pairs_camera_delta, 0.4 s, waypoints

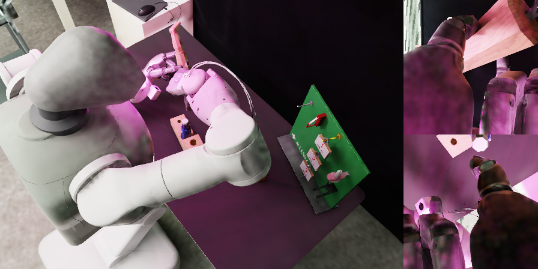R -61 -118 1142, 14 28 95, 60 73 -31, 55, tips -55 -64 201, -51 -130 201, -26 -78 97, -6 -81 91, 13 -87 80. L -70 -258 1217, 90 13 -41, 38 -69 62, 37, tips -52 75 194, -53 124 195, -28 80 95, -8 83 91, 11 89 81. Camera 1156, 0 -51 -86

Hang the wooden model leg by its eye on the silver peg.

R: position x=+11 y=-90 z=-27 rotation rx=-1.5 ry=-13.3 rz=+31.2 grip=+3 thumb thumb_x=+0 thumb_y=+0 thumb_z=+0 index index_x=+0 index_y=+0 index_z=+0 | L: position x=+0 y=+0 z=+0 grip=-37 thumb thumb_x=+0 thumb_y=+0 thumb_z=+0 index index_x=+0 index_y=+0 index_z=+0 middle middle_x=+0 middle_y=+0 middle_z=+0 ring ring_x=+0 ring_y=+0 ring_z=+0
